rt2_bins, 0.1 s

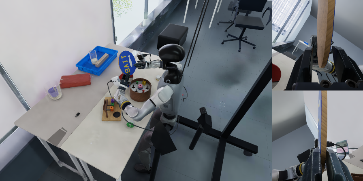R 277 -95 244, 38 81 44, 85 -12 -51, 6. L 290 2 243, 8 -90 43, -84 17 52, 25. Camera -102 813 966, 26 -66 -70, -93 -38 1

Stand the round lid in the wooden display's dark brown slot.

0 128 128 128 128 128 128 255 127 127 128 126 128 127 255
